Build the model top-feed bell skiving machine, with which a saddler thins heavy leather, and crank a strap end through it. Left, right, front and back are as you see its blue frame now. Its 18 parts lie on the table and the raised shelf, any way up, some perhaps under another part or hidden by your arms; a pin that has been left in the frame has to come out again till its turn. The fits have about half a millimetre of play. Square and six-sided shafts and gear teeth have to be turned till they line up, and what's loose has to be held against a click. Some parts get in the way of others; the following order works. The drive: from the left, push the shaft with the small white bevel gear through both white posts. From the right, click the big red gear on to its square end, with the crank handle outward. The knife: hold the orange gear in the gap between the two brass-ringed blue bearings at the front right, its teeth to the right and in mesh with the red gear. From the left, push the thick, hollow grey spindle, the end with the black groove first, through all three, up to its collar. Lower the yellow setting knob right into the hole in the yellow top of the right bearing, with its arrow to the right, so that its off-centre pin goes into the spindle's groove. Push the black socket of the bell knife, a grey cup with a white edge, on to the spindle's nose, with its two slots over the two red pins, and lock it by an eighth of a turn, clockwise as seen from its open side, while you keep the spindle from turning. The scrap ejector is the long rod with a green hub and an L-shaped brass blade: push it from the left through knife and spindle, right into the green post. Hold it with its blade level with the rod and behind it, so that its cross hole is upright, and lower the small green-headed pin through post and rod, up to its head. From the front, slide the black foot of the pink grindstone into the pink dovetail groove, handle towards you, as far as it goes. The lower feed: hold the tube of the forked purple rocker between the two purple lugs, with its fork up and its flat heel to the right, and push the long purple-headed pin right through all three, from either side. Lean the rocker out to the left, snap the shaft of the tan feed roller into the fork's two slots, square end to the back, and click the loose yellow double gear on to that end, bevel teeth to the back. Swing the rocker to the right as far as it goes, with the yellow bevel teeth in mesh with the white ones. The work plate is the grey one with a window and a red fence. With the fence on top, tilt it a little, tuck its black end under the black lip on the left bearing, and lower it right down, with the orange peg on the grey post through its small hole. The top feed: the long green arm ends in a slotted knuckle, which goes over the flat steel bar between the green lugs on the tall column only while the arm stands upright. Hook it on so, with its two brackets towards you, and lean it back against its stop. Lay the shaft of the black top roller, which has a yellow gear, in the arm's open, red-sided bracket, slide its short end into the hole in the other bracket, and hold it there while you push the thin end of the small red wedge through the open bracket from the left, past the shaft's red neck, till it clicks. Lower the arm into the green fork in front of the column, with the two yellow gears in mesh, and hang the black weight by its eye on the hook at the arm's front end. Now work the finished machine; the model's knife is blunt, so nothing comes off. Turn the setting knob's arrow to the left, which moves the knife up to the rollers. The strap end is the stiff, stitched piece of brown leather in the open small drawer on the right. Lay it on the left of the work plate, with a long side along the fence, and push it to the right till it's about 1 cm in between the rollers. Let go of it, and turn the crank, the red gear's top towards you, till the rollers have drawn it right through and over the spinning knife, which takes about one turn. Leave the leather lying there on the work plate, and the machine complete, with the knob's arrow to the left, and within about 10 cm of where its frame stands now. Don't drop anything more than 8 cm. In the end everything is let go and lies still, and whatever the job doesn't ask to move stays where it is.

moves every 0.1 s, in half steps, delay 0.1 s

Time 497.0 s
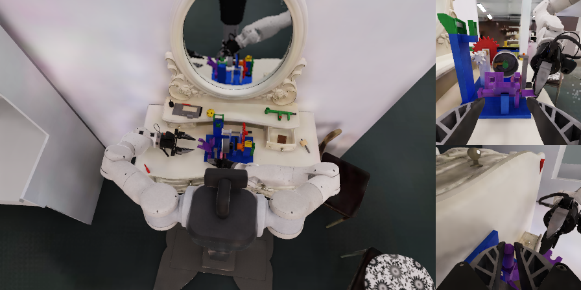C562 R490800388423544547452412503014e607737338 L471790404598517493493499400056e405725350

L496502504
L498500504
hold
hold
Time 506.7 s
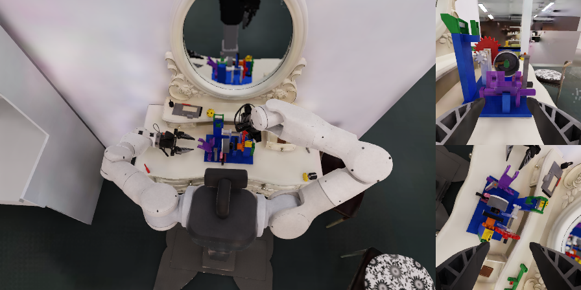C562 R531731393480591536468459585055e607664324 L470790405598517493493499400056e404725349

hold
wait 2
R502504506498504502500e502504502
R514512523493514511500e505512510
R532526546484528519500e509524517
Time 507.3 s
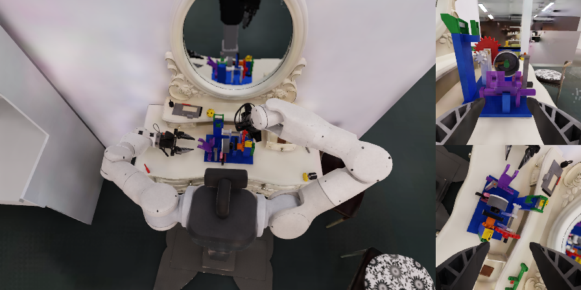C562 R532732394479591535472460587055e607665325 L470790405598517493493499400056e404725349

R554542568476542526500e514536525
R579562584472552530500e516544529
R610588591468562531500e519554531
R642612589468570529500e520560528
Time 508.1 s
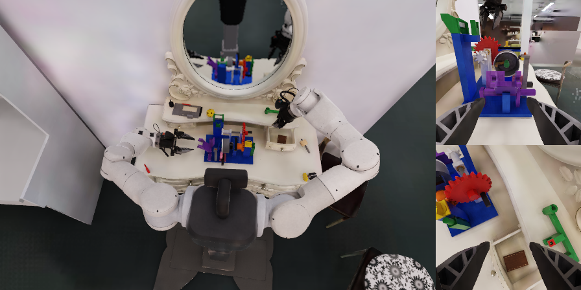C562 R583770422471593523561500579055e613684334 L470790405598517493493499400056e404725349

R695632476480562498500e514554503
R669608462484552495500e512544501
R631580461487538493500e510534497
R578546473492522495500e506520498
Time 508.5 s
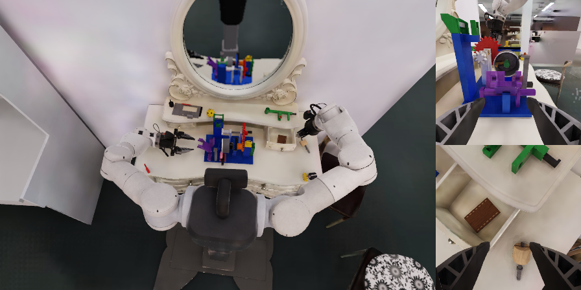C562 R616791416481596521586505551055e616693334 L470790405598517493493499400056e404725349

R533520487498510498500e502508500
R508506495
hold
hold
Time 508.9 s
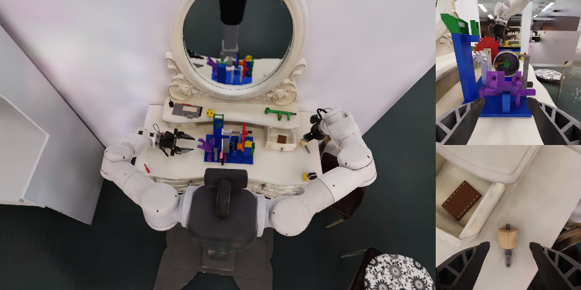C562 R620794415483596521588505548055e616695334 L470790405598517493493499400056e404725349

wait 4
R500510502
R498520502502500496500
R496526502
R490522503
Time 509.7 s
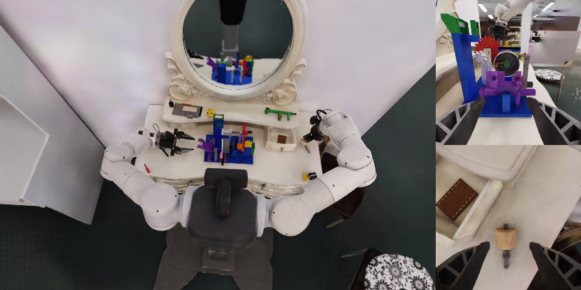C562 R620797415485596522588503547055e616696335 L470790405598517493493499400056e404725349

R494520502500500498500
R496516504502500496500
R494514502
R492512503
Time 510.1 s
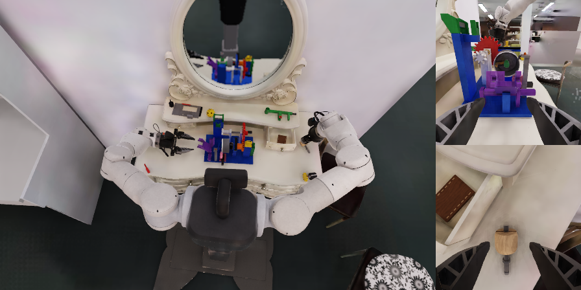C562 R620800415487597523588501547055e616697336 L470790405598517493493499400056e404725349

R494512502
R496512504
R496512504
R496510504
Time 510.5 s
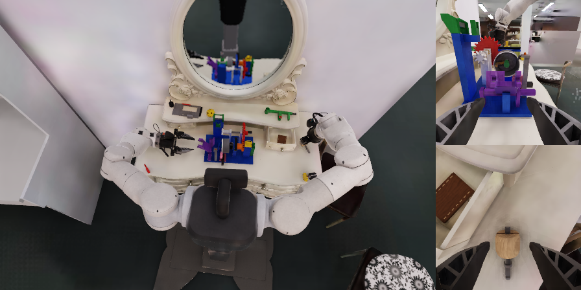C562 R619802415487597522588501547055e615698337 L470790405598517493493499400056e404725349

R496510504
R496508504
R496508504
R496508504
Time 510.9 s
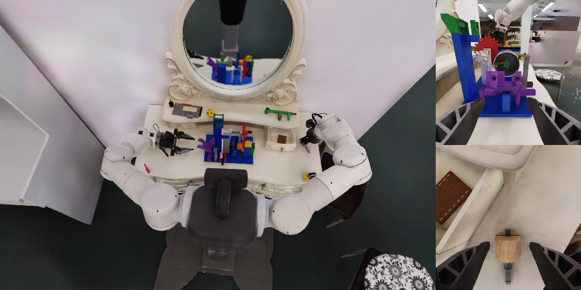C562 R619804416487597522588501547055e615699338 L470790405598517493493499400056e404725349

R496508504
R496508504
R496510504
R496510504
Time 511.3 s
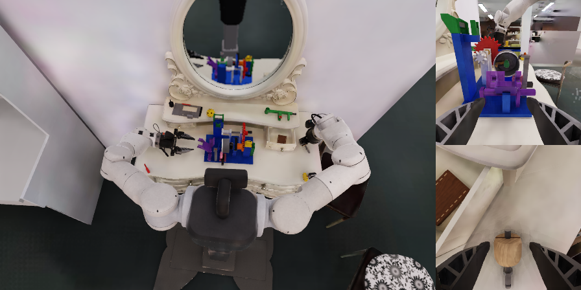C562 R619806416487597522588501547055e614700338 L470790405598517493493499400056e404725349

R496510504
R496504504
hold
R498500502502500498460
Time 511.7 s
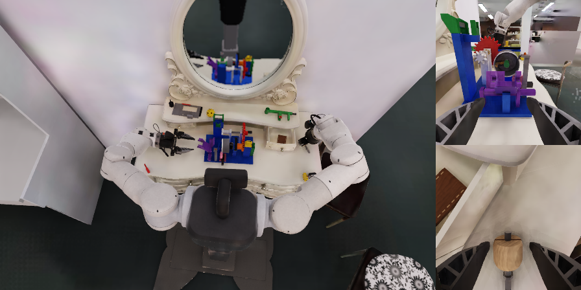C562 R619807416487597522588501547055e614701339 L470790405598517493493499400056e404725349

R498500502502500498460
R496498500500500500460
R498498500500500500466
R498498502500500500466
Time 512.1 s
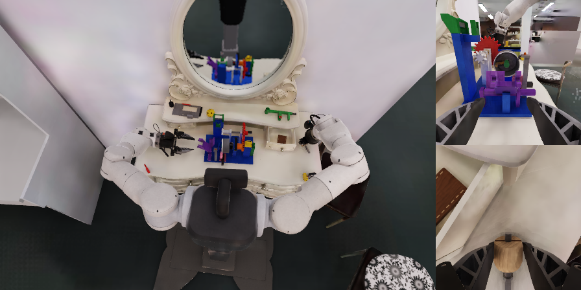C562 R618807416488597523588500547036e614701339 L470790405598517493493499400056e404725349

R500500502500500500466
hold
hold
hold
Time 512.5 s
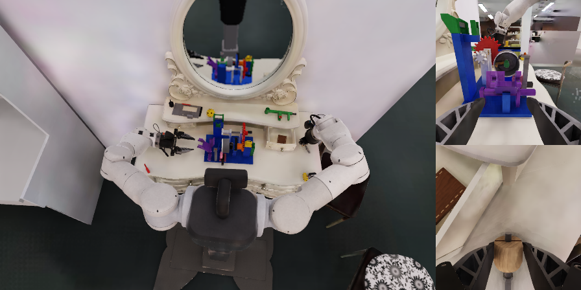C562 R618807417488597523588500547036e615699338 L470790405598517493493499400056e403722348

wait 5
R500470500 L488468499505500516500
R500440500 L476436498510502529500
R484422497504490500490 L474408500515502531500
R465422489504482500490 L479414492513504533500
R438426483506472500490 L477412494515504533500
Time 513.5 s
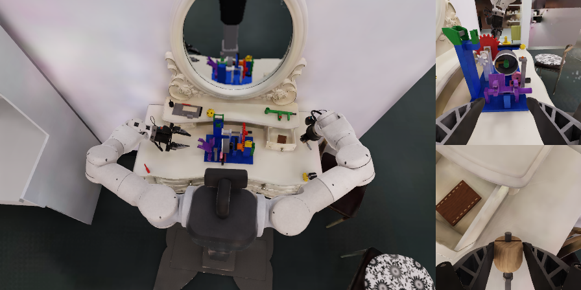C562 R615794415486596523585500553036e616694333 L464777404591541495492505400056e395710340

R424428480508464497490 L477412494515504533500
R416430475508462497490 L476418496515504533500
R418432477510462497490 L476422496515506533500
R440452483506472498490 L486448497510504521500
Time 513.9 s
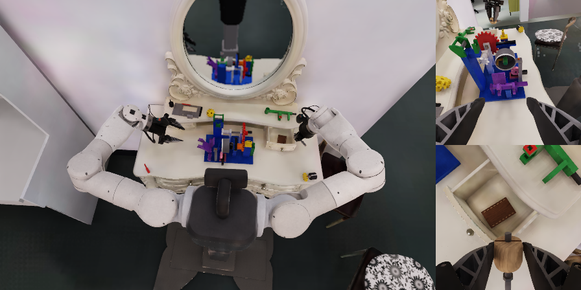C562 R599780411483596524568494573036e618687326 L458761404578563497487512402056e390703330

R465470491504484500490 L494472499505502512500
R479482494502490500490 L492490495503500510500
R477482492502490500490 L492486499505500510500
R477482492504490498490 L492486499505502510500
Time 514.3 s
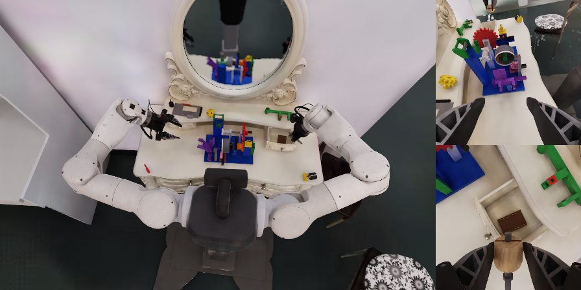C562 R593776410481595524561493579036e619685324 L456757403573568499486514402056e389701327

R477482492504488498490 L492486499505502510500
R479482492502490500490 L492486499503502510500
R486486495502492500490 L496490498502500506500
R486486497502492500490 L496492498503500508500
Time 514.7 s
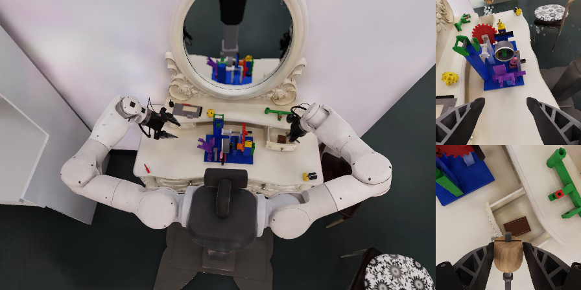C562 R589772408480595524555490583036e619683322 L455754403568573500484515402056e389700326

R481486494502490500490 L492494499503500510500
R477482494502490498490 L492492499505502510500
R477480494502490498490 L492494499505502510500
R477480494502488498490 L492494499503502510500
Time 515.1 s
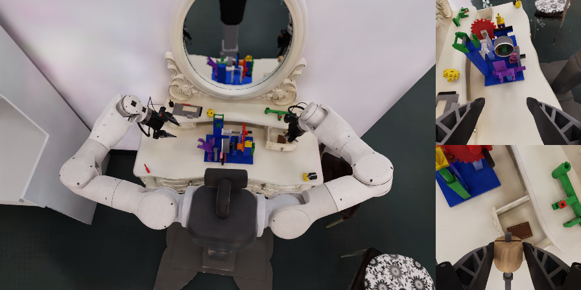C562 R585769407479595524549489586036e619682321 L453754403563578502483516403056e389700326

R477480494504488500490 L492492499503502510500
R475480494504488500490 L494492499505502510500
R484486495502492500490 L496494498504500506500
R484486497502492500490 L494498497502500506500
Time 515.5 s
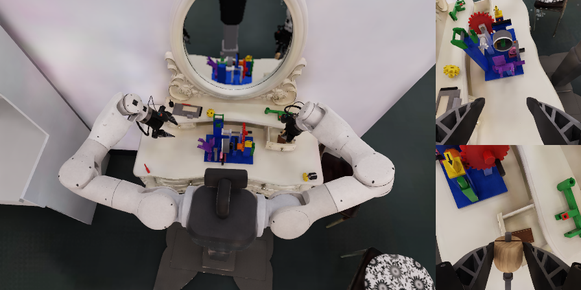C562 R581766406478595523543488590036e618680320 L452752403558581503481518403056e389699325

R480482496504490498490 L492500499503500510500e502486496
R475480494504488498490 L492498499503502510500e502484498
R475480494502488500490 L492498499505502510500
R478480496502490500490 L492500499503500510500
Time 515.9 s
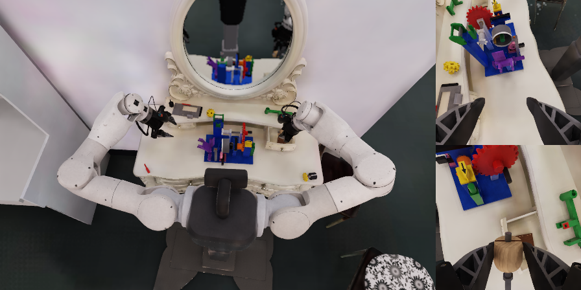C562 R576762404476594523536487592036e618679320 L450752403552585505479519404056e389697324

R478478496504490498490 L494500497503500510500
R477480494504488498490 L492500497503502510500
R484486495502492498490 L494500497503502508500
R484486497502492500490 L494502499503500508500
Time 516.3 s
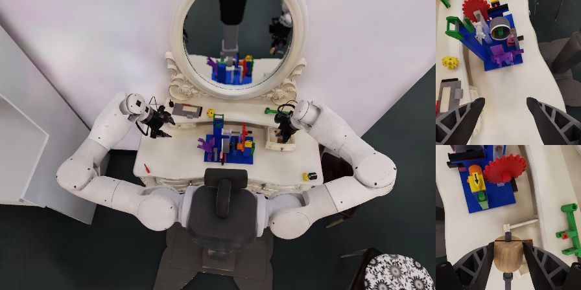C562 R572759403476594523530485594036e617677320 L448752403547588507478519404056e388697324

R480482496502490500490 L494502499503500508500
R477480494504488498490 L492502497503502510500
R477480494504488498490 L490504497503502510500
R475480494504488500490 L492504497503500510500
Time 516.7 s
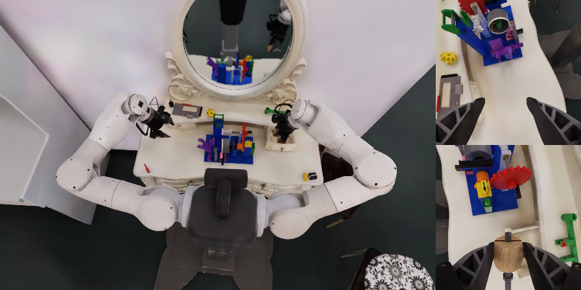C562 R568756402475594522523483596036e616676319 L447753403541591509476520405056e388697324

R478478496504490500490 L492504497503500510500
R477480494502490498490 L492502497503502510500
R484486495502492498490 L494502499503502508500
R482486496502490500490 L494502499503500508500e502486496
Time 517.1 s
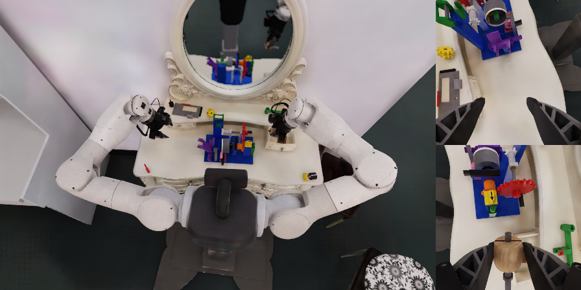C562 R564752401474594522516482597036e615674319 L445753403535593510474520406056e388696323

R480482496504490500490 L494504499503500508500e502486496
R478478496504488498490 L492502499505502510500
R477480494504488498490 L492504499505502510500
R477480494504488498490 L494504497503500510500
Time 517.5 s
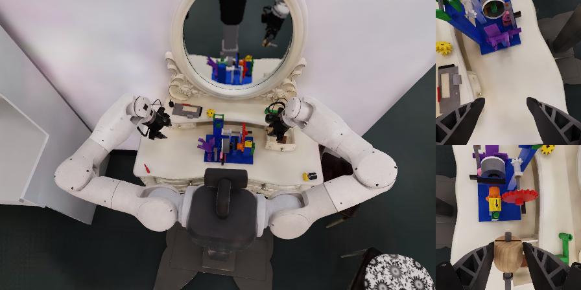C562 R560749400473594522509480598036e614672319 L443754402529595513472521406056e388695323

R477480494502488500490 L492504497503500510500
R476480496502490500490 L492502497503502510500
R484486497502494500490 L494502499503502508500
R482488496504492498490 L494504499503500508500
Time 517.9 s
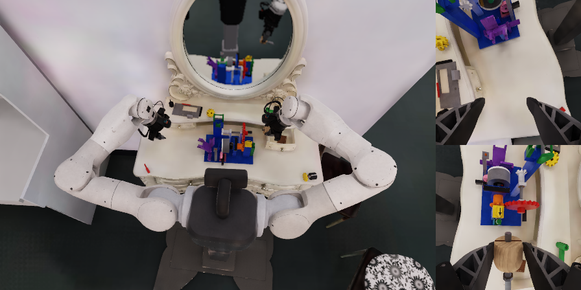C562 R556746399472594521503479598036e613670320 L442755402523596515471521407056e388694323

R477486494504488498490 L492504499503500510500
R473484494504486498490 L492504497503502512500e502484498
R476484496502488500490 L492504497503502512500e504482498
R474484496502488500490 L490502499505500512500
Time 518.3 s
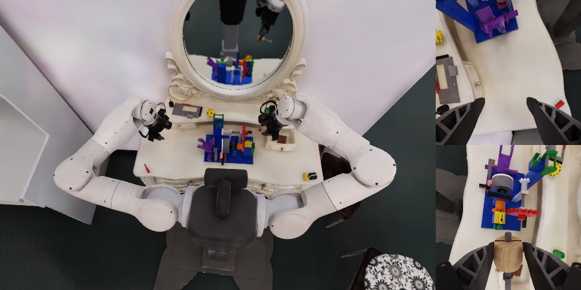C562 R552743398472594520495477597036e612669320 L440756402517597516469521407056e389693323

R474484496504488500490 L490502499505500512500
R482490496502490498490 L494502499503502508500
R480496496502488498490
R474498498504486500490
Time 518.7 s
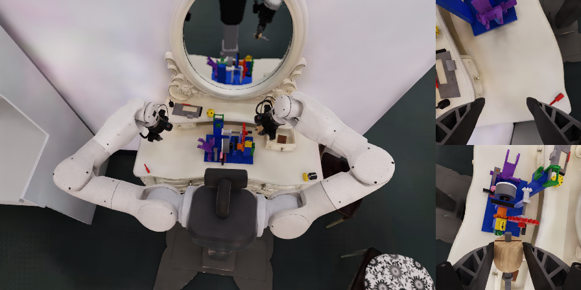C562 R547741397471594519487476596036e610667321 L438756402511598519467521408056e389692322

R470498498504486500490
R470500498504486498490
R470500498504486498490 Le504486498
R478500498502488498490 Le504484498
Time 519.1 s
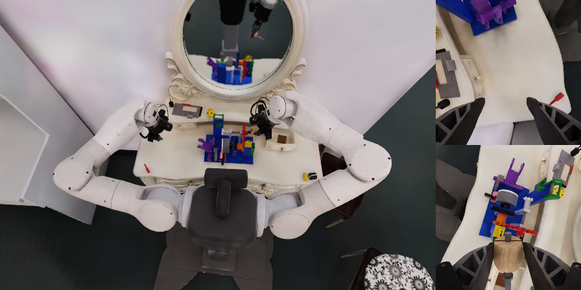C562 R541740396470593519477474594036e608665324 L438756402511598519467521408056e389691322

R478504500502488498490
R476508502502488500490
R472512502504488500490
R472512504504486498490
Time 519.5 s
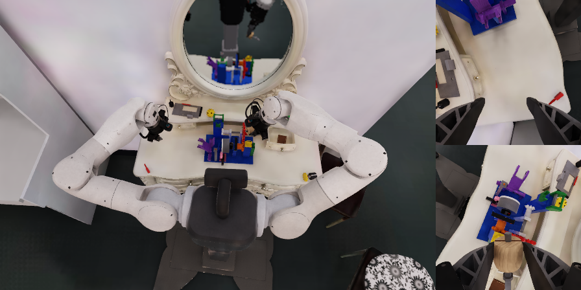C562 R536742396469593518469472591036e605664327 L438756402510598519467521408056e389690322

R472512500502486498490
R476510502502488500490
R476512504504488500490
R474514504504488498490 Le504484498
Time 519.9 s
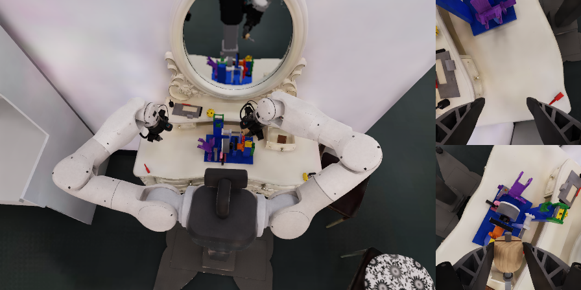C562 R531744397468593516460471587036e602664331 L438756402511598519467521408056e389689322

R474516504502488498490 Le504484498
R474516504502488500490
R476516504504488500490
R476516504504486498490
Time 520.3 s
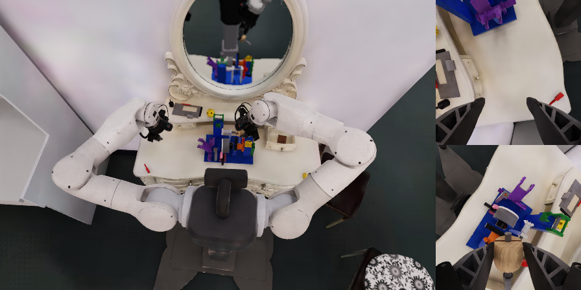C562 R525747397468593515453470583036e599664335 L438756402511598519467521408056e390688322

R482512501502490500490
R480510504502492500490
R478512504502490500490
R474516504502488498490 Le504486498
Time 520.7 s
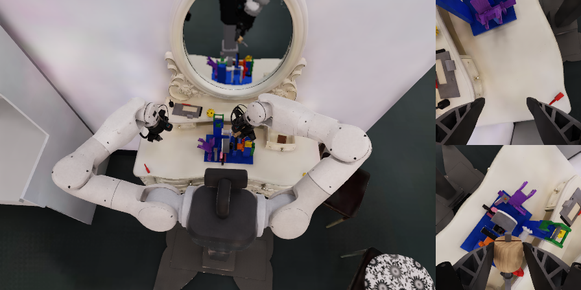C562 R521750398467593514446469579036e596664338 L438756402511598519467521408056e390687322

R474516504502488498490 Le504486498
R474514504504486500490
R474514504504488500490
R482512501502492500490
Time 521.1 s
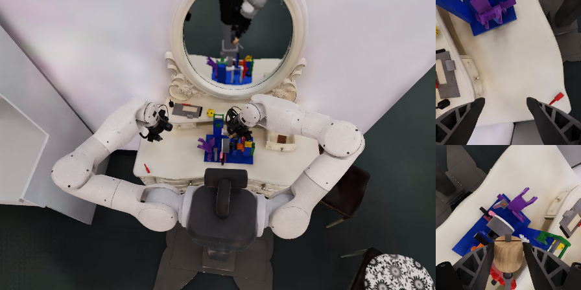C562 R516753398467594513440469573036e592664342 L438756402511598519467521408056e390686322

R480512502502490500490
R478514506502488500490
R474516504502488498490
R474516504504488498490
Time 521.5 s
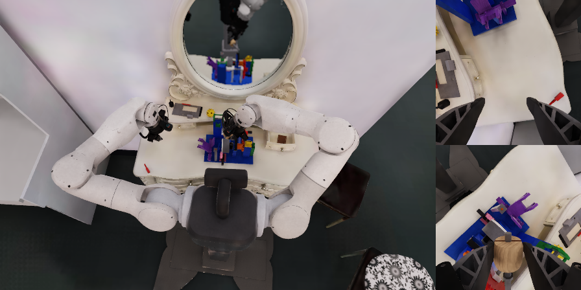C562 R512756399467594511434469568036e589665345 L438756402511598519467521408056e390686322

R474514504504488500490 Le504488498
R474514504502488500490 Le504486498
R482510503502492500490
R480512502502490500490
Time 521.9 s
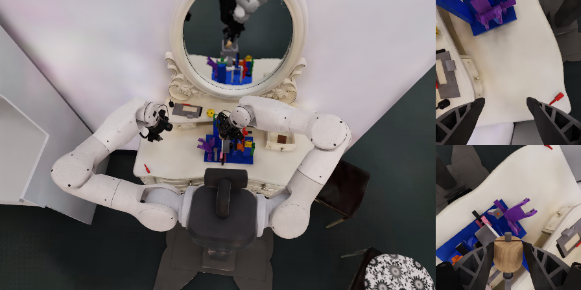C562 R507758399467594510429468562036e585666349 L438756402511598519467521408056e391685322

R478514504502488500490
R474516504502488500490
R474514504504488500490
R474514502504488498490
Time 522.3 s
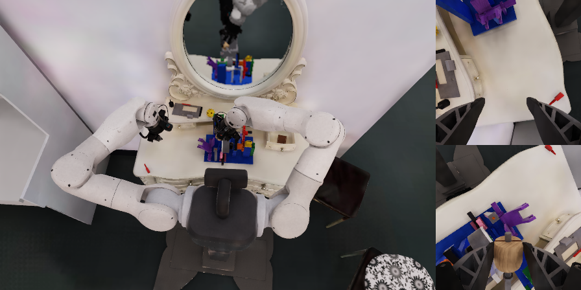C562 R503761400466594509424467556036e582667351 L438756402511598519467521408056e391684321

R474516504502488498490
R480512504502490500490
R482512503502492500490
R478512504502490500490
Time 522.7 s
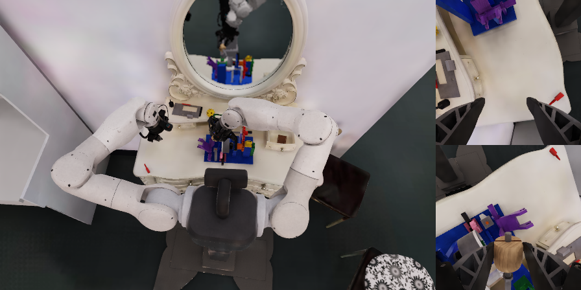C562 R498764400467594508419467549036e577668354 L438756402511598519467521408056e391684321

R474514504502488500490 Le504488498
R474514504504488500490 Le504488498
R474516502504488500490
R474516502502488500490
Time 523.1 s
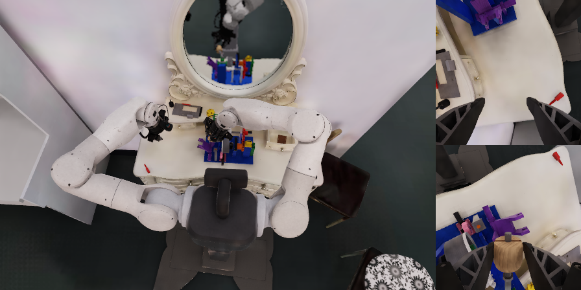C562 R493767401467594507415467541036e573670357 L438756402511598519467521408056e391683321

R480512504502490500490
R480510504502490500490
R478512504502490498490
R474514504502488498490
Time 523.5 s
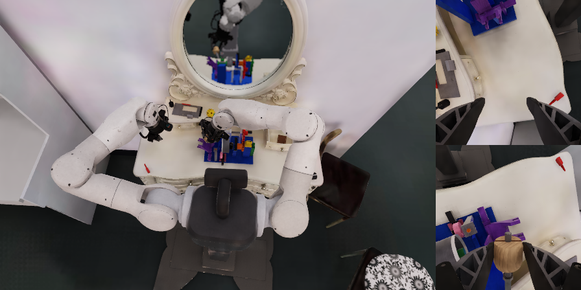C562 R489769401467594506412467535036e568672359 L438756402511598519467521408056e391683321

R474516504502488500490
R474516504502488500490
R474516504504488500490
R480510504502490500490
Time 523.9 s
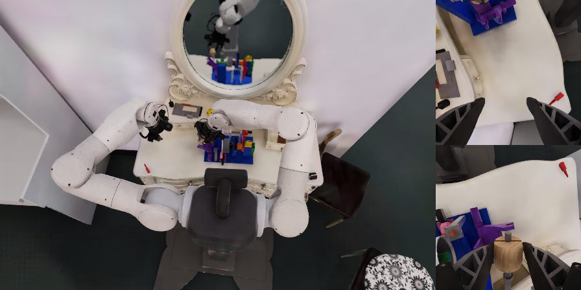C562 R484773402467594504409467526036e563675361 L438756402511598519467521408056e391683321

R482510501502490500490
R478512504502490498490
R476516502502490500490
R478514504502490500490
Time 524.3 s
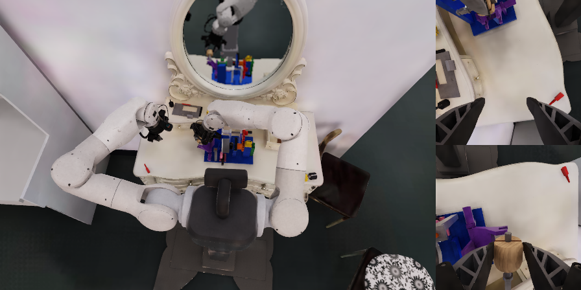C562 R479775402468595503407468519036e559677362 L438756402511598519467521408056e391683321

R482512503502490500490
R484510503502492498490
R486510503502494500490
R486510503502494500490
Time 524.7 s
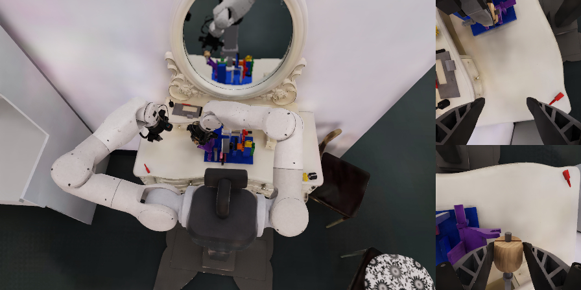C562 R476777403468595502406468513036e555679364 L438756402511598519467521408056e391683321

R488508503502494500490
R492508501 Le504490498
R494510500500496500490 Le504490498
R496510502
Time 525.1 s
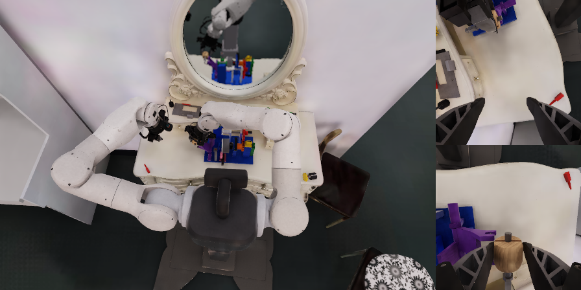C562 R474779403468595502406468510036e553680364 L438756402511598519467521408056e392682321

R496510502
R496510502502498500490
R496510502
R498510502500498500490
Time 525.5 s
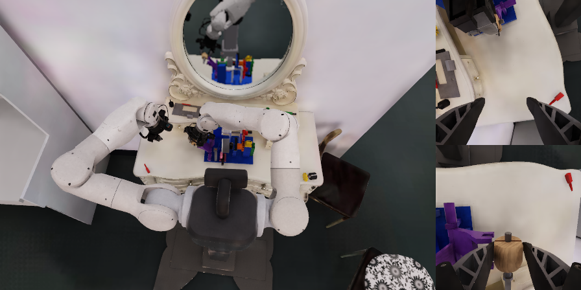C562 R473780403468595502406468508036e552682365 L438756402511598519467521408056e392682321

R498508502500496500490
R498510502
R496510502
R496510500502498498490
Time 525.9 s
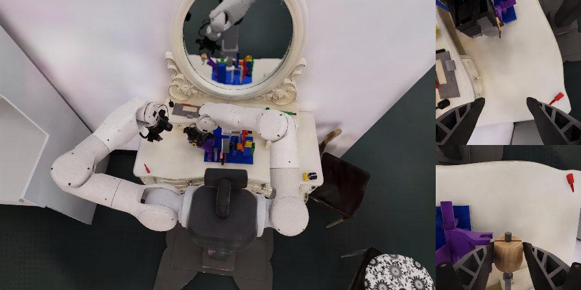C562 R472782403468595501406468507036e551683365 L438756402511598519467521408056e392682321

R496508502
R498508502
R502504504
R502502502
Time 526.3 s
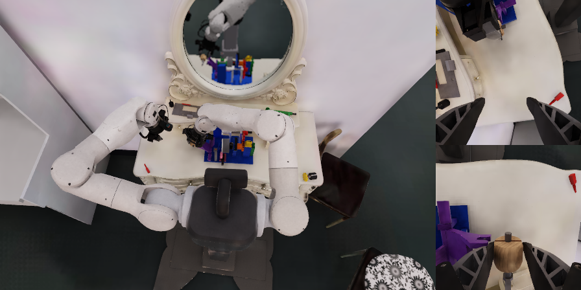C562 R471783403469595502405469506036e550684365 L438756402511598519467521408056e392682321

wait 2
R502502504
R504504504
R504506504
R504506504
R502502504
